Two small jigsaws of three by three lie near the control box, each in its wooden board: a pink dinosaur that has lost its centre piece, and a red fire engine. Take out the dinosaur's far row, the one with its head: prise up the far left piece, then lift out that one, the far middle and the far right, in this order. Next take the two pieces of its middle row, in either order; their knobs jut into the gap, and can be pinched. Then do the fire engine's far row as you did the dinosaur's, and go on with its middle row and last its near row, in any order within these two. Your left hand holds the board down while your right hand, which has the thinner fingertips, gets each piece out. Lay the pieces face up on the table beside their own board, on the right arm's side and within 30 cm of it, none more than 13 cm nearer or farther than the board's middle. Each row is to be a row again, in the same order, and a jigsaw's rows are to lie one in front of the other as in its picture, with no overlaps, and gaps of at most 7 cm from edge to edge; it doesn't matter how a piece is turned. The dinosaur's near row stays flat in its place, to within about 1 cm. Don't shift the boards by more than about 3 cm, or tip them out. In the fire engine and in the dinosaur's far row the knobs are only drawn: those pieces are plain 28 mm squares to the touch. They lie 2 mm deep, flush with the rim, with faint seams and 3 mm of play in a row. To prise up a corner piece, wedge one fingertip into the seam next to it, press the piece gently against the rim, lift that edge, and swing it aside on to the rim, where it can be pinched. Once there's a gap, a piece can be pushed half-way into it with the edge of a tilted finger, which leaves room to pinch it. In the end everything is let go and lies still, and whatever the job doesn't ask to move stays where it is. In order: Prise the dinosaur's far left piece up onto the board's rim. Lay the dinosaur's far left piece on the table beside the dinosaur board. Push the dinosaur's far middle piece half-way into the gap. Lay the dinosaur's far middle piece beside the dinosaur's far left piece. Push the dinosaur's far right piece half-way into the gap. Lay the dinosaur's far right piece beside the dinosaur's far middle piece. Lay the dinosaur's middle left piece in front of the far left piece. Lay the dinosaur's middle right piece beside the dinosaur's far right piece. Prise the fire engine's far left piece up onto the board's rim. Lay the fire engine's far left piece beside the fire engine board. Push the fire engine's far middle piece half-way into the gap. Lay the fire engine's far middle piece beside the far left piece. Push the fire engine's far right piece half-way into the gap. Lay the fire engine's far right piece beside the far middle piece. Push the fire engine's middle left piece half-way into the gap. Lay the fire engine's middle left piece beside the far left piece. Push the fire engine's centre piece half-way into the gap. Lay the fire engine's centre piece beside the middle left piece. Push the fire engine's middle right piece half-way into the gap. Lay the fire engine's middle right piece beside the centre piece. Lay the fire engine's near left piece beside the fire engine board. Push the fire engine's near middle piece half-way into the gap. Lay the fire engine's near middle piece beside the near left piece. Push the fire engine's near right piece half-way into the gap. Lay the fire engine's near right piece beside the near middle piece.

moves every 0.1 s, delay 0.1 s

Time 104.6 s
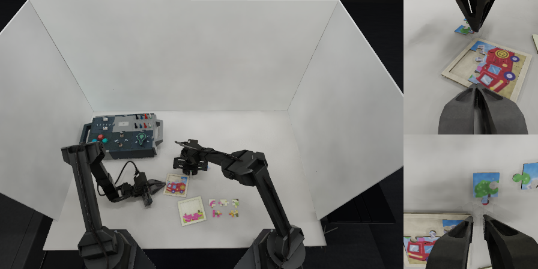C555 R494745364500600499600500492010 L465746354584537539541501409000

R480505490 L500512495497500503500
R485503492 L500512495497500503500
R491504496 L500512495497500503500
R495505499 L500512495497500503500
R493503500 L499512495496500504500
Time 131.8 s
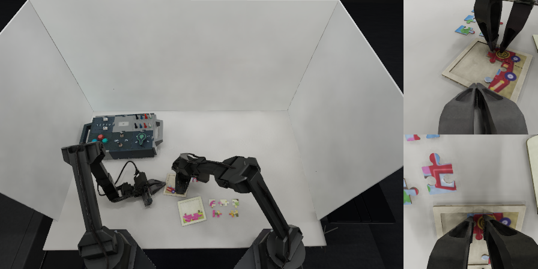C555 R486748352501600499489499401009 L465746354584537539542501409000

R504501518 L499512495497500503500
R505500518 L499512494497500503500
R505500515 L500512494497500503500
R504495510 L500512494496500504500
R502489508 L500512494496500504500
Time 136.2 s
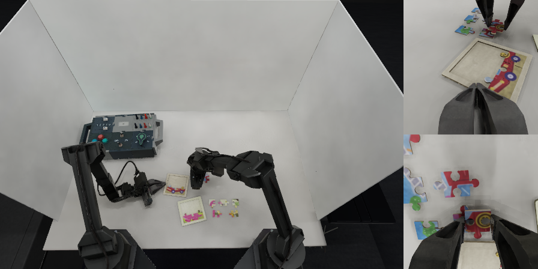C555 R504746357502600498495498400027 L465746354584537539542501409000

R527491509502499502500 L499512494496500503500
R531492508502497502500 L499512494497500503500
R534492508501497502500 L499512494497500503500
R528492509 L500512494497500503500
R522496508502499501500 L500512494497501503500
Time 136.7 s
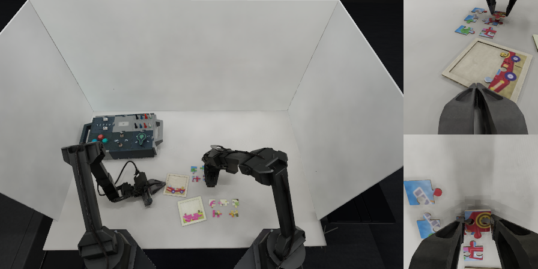C555 R518746359501600498499498400027 L465746354584537539542501409000

R517498507502498501500 L500512494496500504500
R515499506 L500512494496500504500
R514498506 L499512494496500503500
R512498506 L499512495497500503500
R506499506 L500512494496500503500
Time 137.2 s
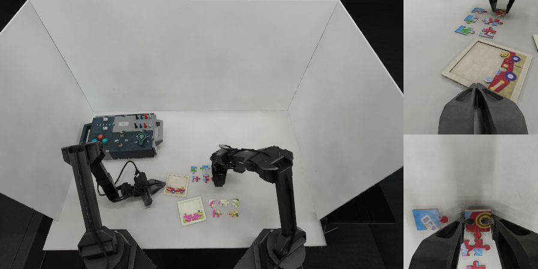C555 R525747360501600498501498400027 L465746354584537539541501409000

R503501505 L500512494496500504500
R501502503 L499512495496500504500
R502504502 L499512494496500503500
R503507501 L499512494497500503500
R502506502 L499512494497500504500
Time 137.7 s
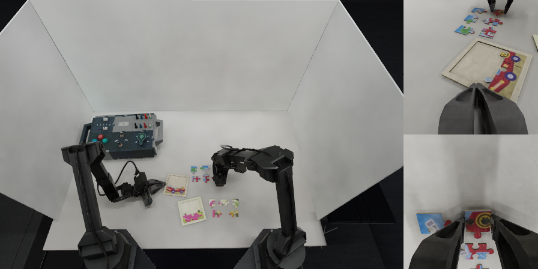C555 R526748361500600500500500400027 L465746354584537539541501409000

R503504501 L500512494497500503500
R503504501 L500512494497500503500
R503504501 L499512495497500503500
R503504501 L499512495497500504500
R503504501 L500512495496500504500
R503504501 L499512494496500504500
R503504501 L499512494496500503500
R503504501 L499512494496500503500
R503502501500499500514 L499512494497500503500
R503501501500499500512 L500512494497500504500
R502493500499499500507 L500512494496500504500
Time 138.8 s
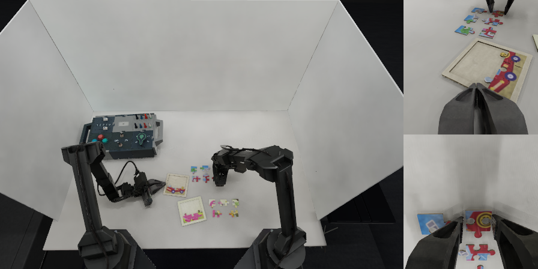C555 R526749362500600501501501400034 L465746354584537539541501409000

R502487499 L499512494496500503500
R489484497500500500500 L499512495497500503500
R475482497501502501500 L499512495497500503500
R462485494 L500512494496500504500
R454488496503501501500 L500512494496500504500
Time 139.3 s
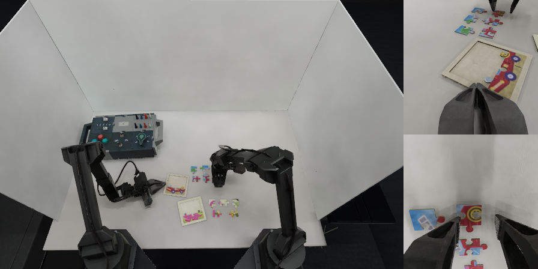C555 R525747359501600497499497400038 L465746354584537539541501409000

R454490497503502502500 L499512494496500503500
R456494496502502501472 L499512495497500503500
R457496495501502501472 L499512494496500503500
R458497495501502501484 L500512494496500504500
R457497495 L500512494497500503500
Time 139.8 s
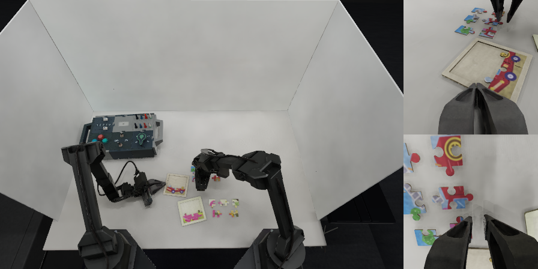C555 R505744354501600499496499400010 L465746354584537539541501409000

R456497494500502501500 L499512494497500503500
R456496494 L499512494496500504500
R456496493501502501500 L500512494496500504500
R455496493 L499512494496500503500
R456496494501502501500 L499512494496500503500
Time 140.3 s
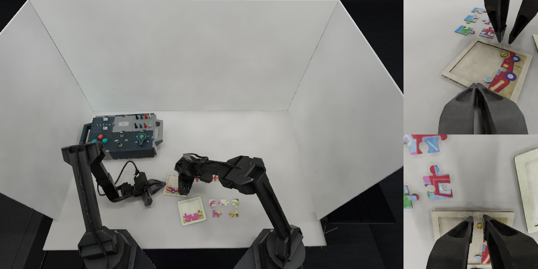C555 R488745349501600499492499400009 L465746354584537539541501409000

R459499494 L499512494496500503500
R462502495501502501500 L500512494497500504500
R469502497 L500512494497500504500
R477501499 L499512494496500503500
R486501502 L499512495496500503500
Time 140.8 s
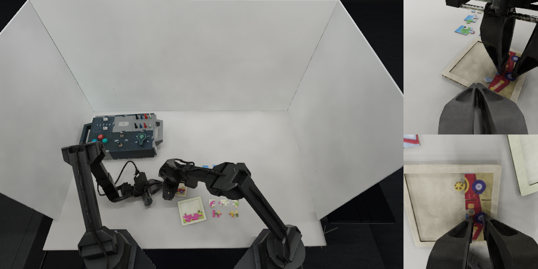C555 R475747345502600499489499401009 L465746354584537539541501409000

R491503504 L499512495497500503500
R495502510 L500512494497500504500
R498501515 L500512494496500504500
R502501521 L499512494496500503500
R505501527 L499512495497500503500
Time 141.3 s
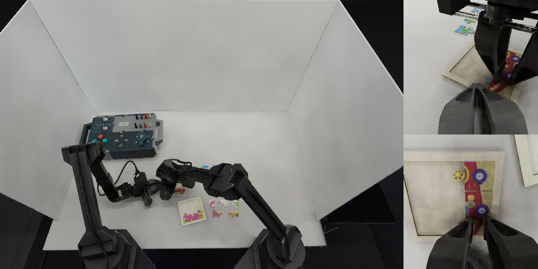C555 R471748346501600499490499400009 L465746354584537539541501409000

R507501528 L499512494497500503500
R509501527500503501500 L500512494496500504500
R509495522 L500512494496500504500
R508489517 L499512494497500503500
R505489512 L499512495497500503500
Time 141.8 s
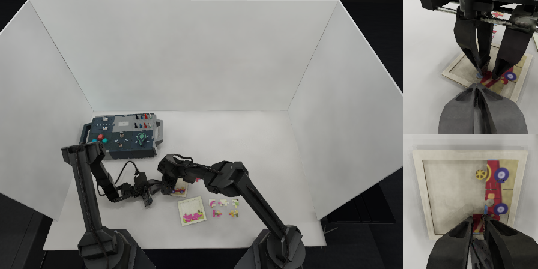C555 R473748351501600498490498401009 L465746354584537539541501409000

R500487510 L499512494496500504500
R495489502502500502539 L500512494496500504500
R492490495502500502539 L499512494496500503500
R490490492502499502526 L499512494496500503500
R489491488501499502507 L499512494496500503500
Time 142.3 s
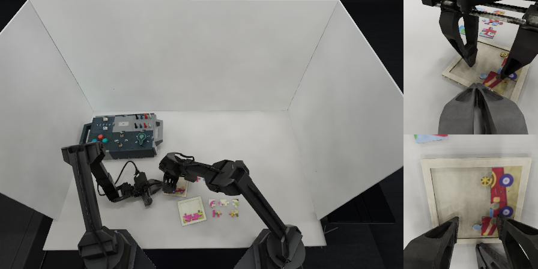C555 R474748352501600498488499401044 L465746354584537539541501409000

R490491489 L500512494497500504500
R492494493 L500512494497500504500
R493497496 L499512494496500503500
R494497496 L499512495496500503500
R494499496 L499512495497500503500
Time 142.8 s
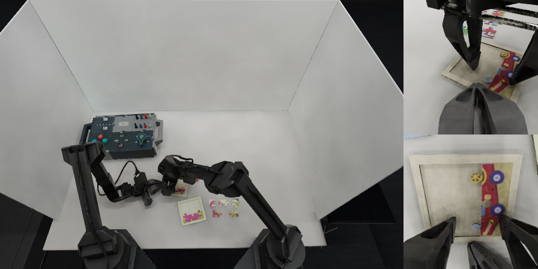C555 R473748350501600499488499401048 L465746354584537539541501409000

R494502496 L500512494497500504500
R494504496 L500512494496500503500
R495504495 L499512494496500503500
R495503495 L499512494496500503500
R495503496 L499512494497500503500
R496503496 L500512494497500503500
R496503496 L500512494496500503500
R496503496 L500512494496500504500
R496503495 L499512495497500504500
R496503495 L499512494496500503500
R496495495 L499512494496500503500
R496486495 L499511495497500503500
R496489492 L500512494496500503500
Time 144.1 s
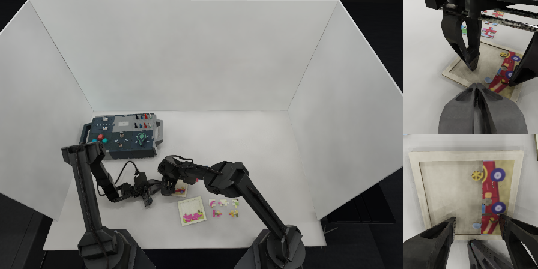C555 R472748350500600500488500401048 L465746354584537539541501409000

R495492490 L500512494496500504500
R494493490 L499512494496500504500
R494495489 L499512494496500503500
R493495490501499501461 L499512494496500503500
R493496489500498501461 L499512494496500503500
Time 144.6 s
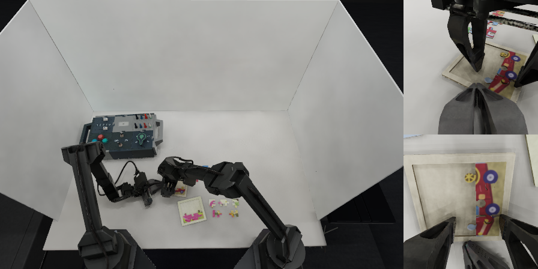C555 R472748348500600499488499401041 L465746354584537539541501409000

R495498494500498501475 L500512494497500503500
R498502501500500501494 L500512494497500503500
R501502507 L500512494496500504500
R503501511 L499512495497500504500
R505501517 L499512494496500503500
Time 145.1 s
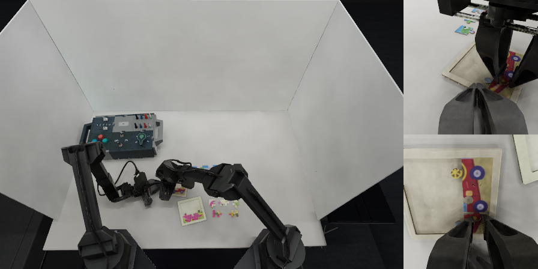C555 R471748345500600499489499401009 L465746354584537539542501409000

R507502523 L499512494496500503500
R508501525 L499512494496500504500
R510501526 L500512494496500504500
R509495522 L499512494496500503500
R508490516 L499512494496500503500
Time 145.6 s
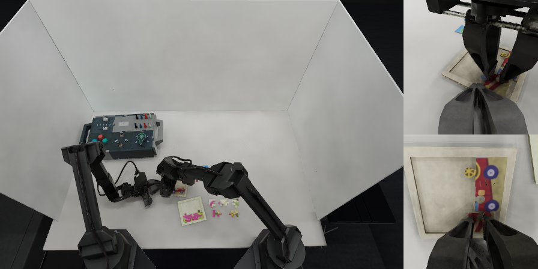C555 R471748349500600498490498400009 L465746354584537539541501409000

R505489512 L499512494497500503500
R502488510 L500512494497500503500
R497489504502500501540 L500512494496500503500
R494490500502500501540 L500512494496500504500
R491491495501500502526 L499512494496500503500
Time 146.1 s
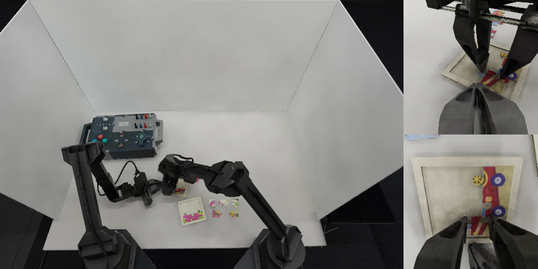C555 R473748350502600498489498401032 L465746354584537539541501409000

R490492493501500502507 L499512494496500503500
R491494494 L499512494497500503500
R492497496 L500512494497500503500
R494497498 L500512494496500504500
R494499498 L500512494496500504500
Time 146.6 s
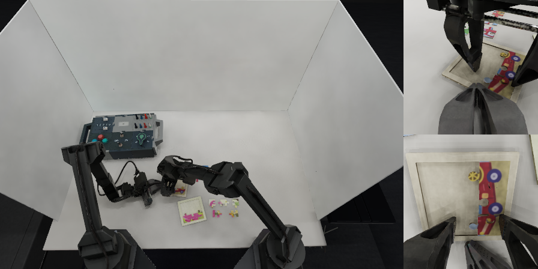C555 R472748350501600499489499401048 L465746354584537539542501409000

R495502498 L499512494496500503500
R496504498 L499512495496500503500
R496503497 L499512494496500504500
R496503497 L500512494497500503500
R497503497 L499512494497500503500
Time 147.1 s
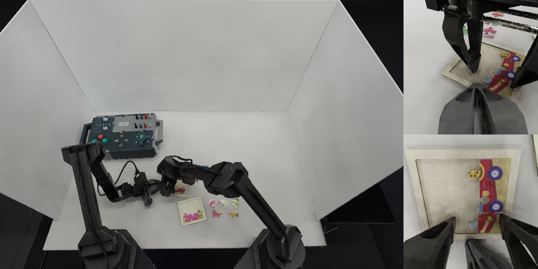C555 R472748350500600500489500401048 L465746354584537539542501409000

R497503498 L499512495497500504500
R497503497 L500512494496500504500
R497504497 L499512494496500503500
R497503497 L499512494496500503500
R498504496 L499512494497500503500
R498495496 L500512494497500503500
R497486497 L500512494496500504500
R497489495 L500512494496500503500
R496491493 L500512494496500503500
R495493492 L499512495497500504500
R495495490 L499512495497500504500
R495495490500499501461 L499512494496500503500
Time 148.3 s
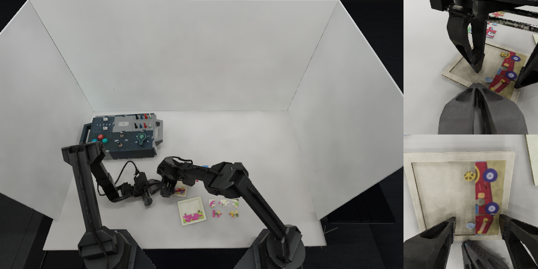C555 R472748349501600499488499401048 L465746354584537539542501409000

R495496491500499501461 L499512494496500503500
R496499496500499501475 L499512494496500504500
R499502502501500501494 L500512494496500504500
R501501508 L499512494496500503500
R503501513 L499512494496500503500
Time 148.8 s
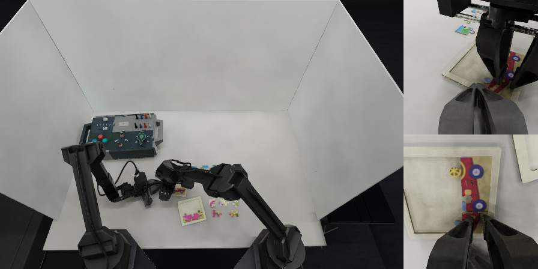C555 R471748345500600499490499401009 L465746354584537539541501409000

R507501519 L499512494496500503500
R509501525 L500512494497500503500
R510502527 L500512494497500503500
R511501526 L500512494496500504500
R509496520 L499512495497500504500
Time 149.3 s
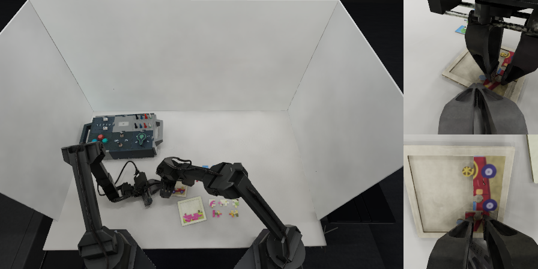C555 R471748349500600499491499400009 L465746354584537539542501409000

R508490516 L500512494496500503500
R505489512 L499512494496500503500
R502488510 L499512494496500504500
R496489503501500501540 L499512494496500504500
R492490498501500501540 L499512494496500503500
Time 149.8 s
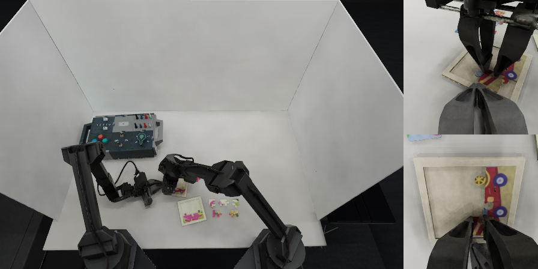C555 R474748351501600498489498401015 L465746354584537539542501409000

R489491494501500502526 L499512494496500503500
R489491492501500502507 L499512494497500503500
R489491493 L500512494497500503500
R491494495 L500512494496500504500
R493497498 L500512494496500504500
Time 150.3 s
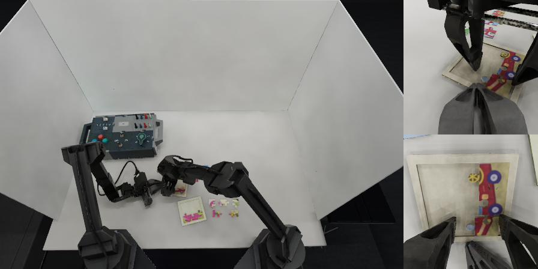C555 R473748350502600499488499401047 L465746354584537539542501409000

R495497500 L499512494496500503500
R497500500 L499512495496500503500
R497503500 L499512494497500503500
R498504500 L500512494497500503500
R498502500 L500512494496500504500
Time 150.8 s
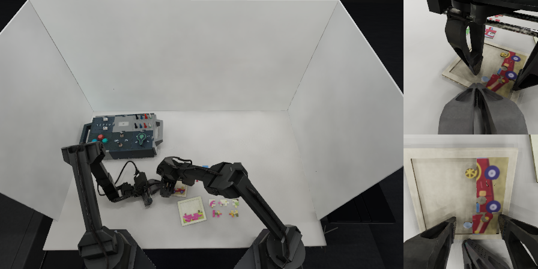C555 R471748349500600499489499401048 L465746354584537539542501409000

R499503499 L500512494496500504500
R499503499 L499512494496500503500
R498502499 L499512495496500503500
R498502499 L499512494497500503500
R498502499 L500512494497500503500
R498502499 L500512494496500504500
R498502499 L500512494496501504500
R498502499500500500473 L500512494496500503500
R498502499500500500473 L499512494497500503500
R500502503500500500484 L499512494497500503500
R501502505500501500494 L499512494497500503500
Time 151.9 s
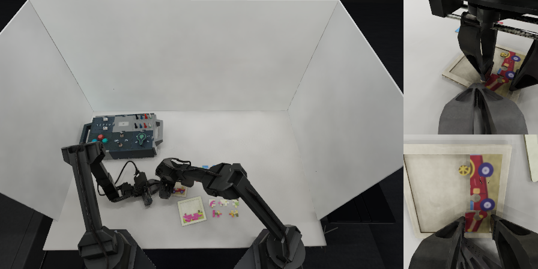C555 R470748347500600499490499401027 L465746354584537539542501409000

R501502505500501500494 L500512494496500503500
R501502505500501500494 L500512494496500503500
R499495506500501500504 L500512494496500503500
R496488508 L499512494497500503500
R502485508500500501500 L499512494497500503500
R508482507 L499512494496500504500
R521483506501498502500 L500512494496500504500
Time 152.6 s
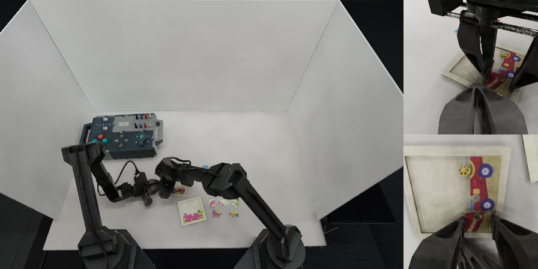C555 R471748347502600498490498401027 L465746354584537539542501409000

R532482505501497502500 L500512494496500503500
R545489506500497500500 L499513494496500503500
R554496506499497498500 L498512495497500503500
R540493508 L497512494496500503500
R531490505502497502500 L497512495497500503500
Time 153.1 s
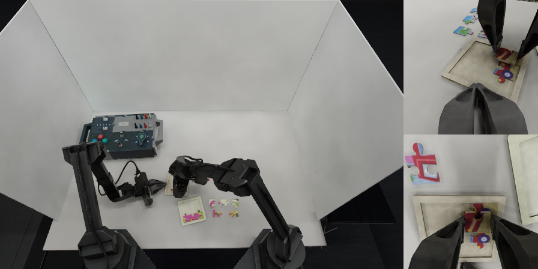C555 R484746347502600497495497400027 L466746354585537538541501409000

R527491501502496502500 L497512495497499504500
R527492502502497502500 L497512495496499503500
R518492506502499502500 L497512495497499504500
R514494506502499502500 L497512495497499504500
R512496504502498502500 L497512495497499504500
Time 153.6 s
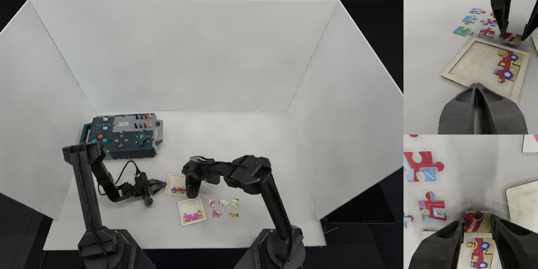C555 R498747347502600498499498400027 L466746354585537538540501409000

R512497504501498502500 L497512496497499503500
R510496505 L497512495496499503500
R506495505 L497512495496499503500
R502496505 L498512494496499503500
R500498505 L498512494496499503500
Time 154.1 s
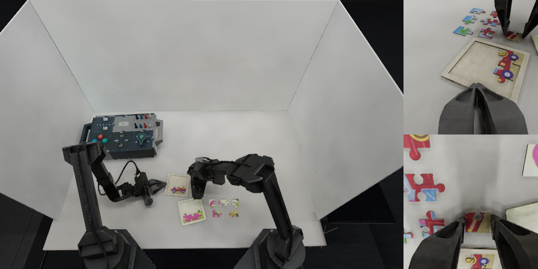C555 R502748347501600498501498400027 L466746354585537538540501409000

R499498505 L497512495496499503500
R500501504 L497512495496499503500
R500503503 L497512495496499503500
R501504503 L498512494496499503500
R501503502 L498512494496499503500
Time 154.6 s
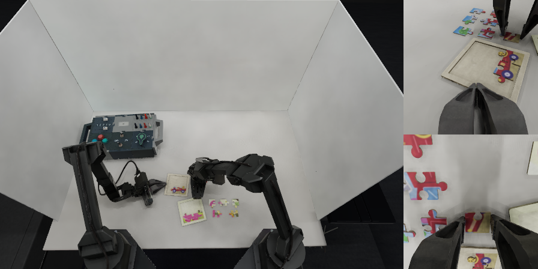C555 R502749348500600499501499400027 L466746354585537538540501409000

R501503502 L498512494496499503500
R501503502 L497512495496499503500
R501503502 L497512495496499503500
R501503502 L497512495496499503500
R501503502 L498512494496499503500
R501503502 L498512494496499503500
R501503502 L498512494496499503500
R501501502500500500514 L497512495496499503500
R501500502500500500512 L497512495496499503500
R501493501500499500507 L497512495496499503500
R501486499 L498512494496499503500
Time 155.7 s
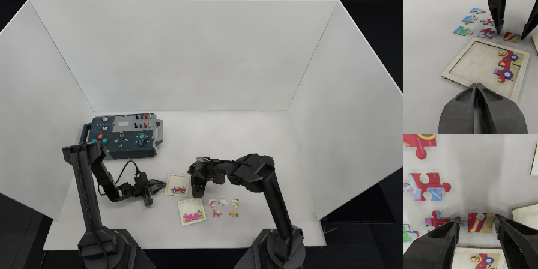C555 R502749349500600500500500400038 L466746354585537538540501409000

R485484499500501500500 L498512494496499503500
R469483500501504501500 L497512494496499504500
R456484500501505502500 L497512495496499504500
R452490499501504502500 L497512496497499503500
R453497498501505501500 L498512495496499503500
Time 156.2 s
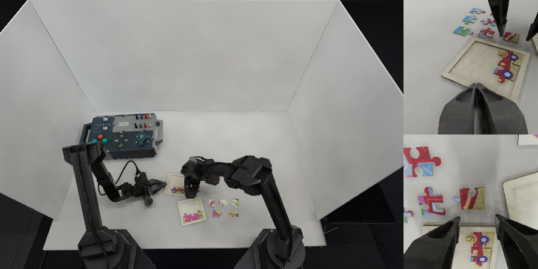C555 R494745346501600499496499400038 L466746354585537538540501409000

R457499499501505501500 L497512495496499504500
R465502500501503501472 L497512494496499504500
R471503502501502501472 L498512495496499503500
R481505504501502501484 L497512495496499503500
R489504504 L497512495496499504500
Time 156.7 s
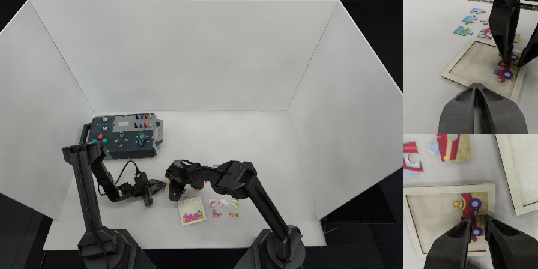C555 R480747344501600499489499401011 L466746354585537538540501409000

R495501510 L497512495496499504500
R498501515 L497512495496499503500
R500501521 L498512495496499503500
R504501526 L497512495496499503500
R506501525 L497512495497499504500
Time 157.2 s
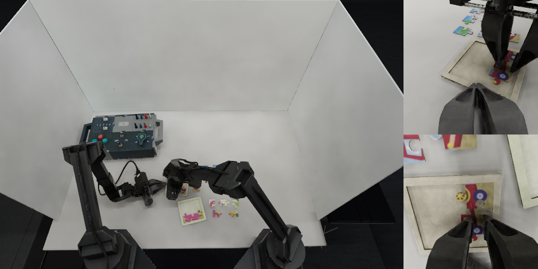C555 R478748347501600499490499401010 L466746354585537538541501409000

R507501523 L498512494496499503500
R506495518 L498512495496500503500
R506489514 L497512495496499503500
R504488512 L498512494497499504500
R501487509 L498512494497499504500
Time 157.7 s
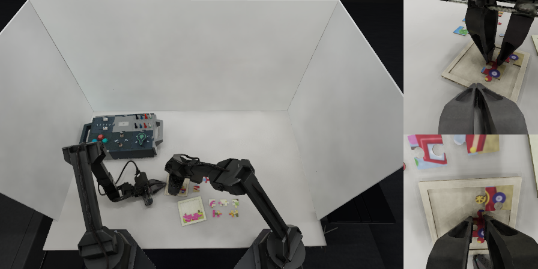C555 R480748351501600498489498401010 L466746354585537538541501409000

R495488502501500502539 L497512495496499503500
R492489497501500502539 L497512496496499503500
R490490493501499502525 L497512495496499503500
R490491491502499502507 L498512494496500503500
R491490495 L497512494496499504500
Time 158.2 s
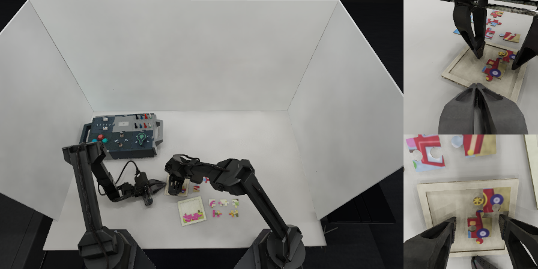C555 R480748350502600498489498401047 L466746354585537538541501409000

R492491499 L497512494496499504500
R494494502 L498512495496499503500
R495494502 L497512495496499503500
R495497501 L497512495496499504500
R495500501 L497512495496499504500
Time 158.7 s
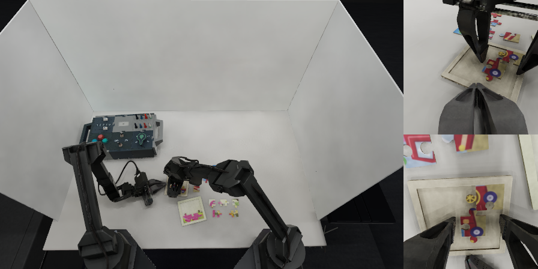C555 R479748349501600499489499401048 L466746354585537538541501409000

R496501501 L498512495496499503500
R497501501 L497512495496499503500
R498501500 L498512495496500504500
R498501500 L497512495496499504500
R498501500 L497512494496499504500
